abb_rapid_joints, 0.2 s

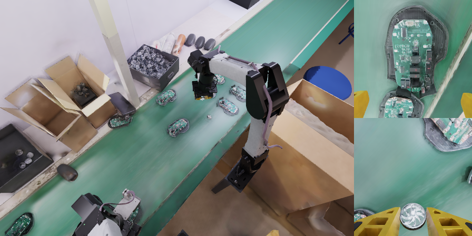R joints -15 108 81 -61 3 27, 343 -327 87, 3 -5 -100, -66 -75 2, 24. L joints 8 80 45 -55 0 83, 207 261 59, -1 0 -100, -96 -27 1, 90. Camera 80 115 811, 33 -34 -88, -72 -70 0
T_ROB_R: MoveAbsJ [-15.0,108.2,81.3,-61.3,2.7,26.8], vmax, fine, tool0;
T_ROB_R: g_MoveTo 23.7;
T_ROB_L: MoveAbsJ [7.8,80.5,44.8,-55.0,0.3,82.6], vmax, fine, tool0;
T_ROB_L: g_MoveTo 89.6;

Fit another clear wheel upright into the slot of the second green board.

T_ROB_R: MoveAbsJ [-20.2,109.5,85.7,-66.6,0.0,35.0], vmax, fine, tool0;
T_ROB_R: g_MoveTo 19.2;
T_ROB_L: g_MoveTo 89.1;
